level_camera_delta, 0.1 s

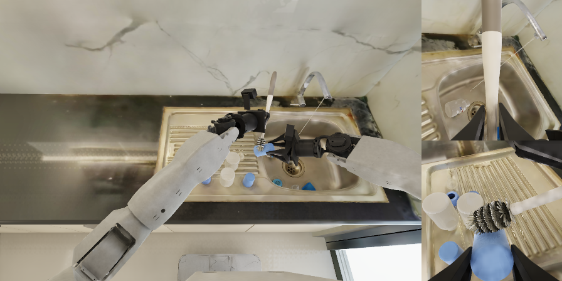R 214 655 341, -80 54 26, 31 -1 95, 38. L 195 595 437, 73 41 55, 68 -57 -47, 14. Base. Head 0 60. Camera 812, 0 87 49, 100 0 0

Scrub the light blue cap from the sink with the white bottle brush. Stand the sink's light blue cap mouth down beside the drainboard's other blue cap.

R499499499500500500462 L504492504502499499486 B500500500
